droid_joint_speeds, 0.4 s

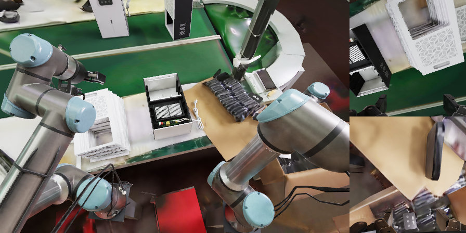R joints 47 -76 116 -131 -90 56, 456 -552 57, 0 0 -100, 99 -16 0, 71. L joints 72 -126 113 -104 -82 -15, 376 360 412, 47 -1 -89, 2 100 0, 88. Camera -91 6 1000, 50 3 -87, 9 -100 1

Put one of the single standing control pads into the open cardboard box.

[0.36, -0.17, -0.21, 0.39, 0.00, 0.44, 0.19, 0.00, 0.00, 0.00, 0.00, 0.00, 0.00, 0.00]
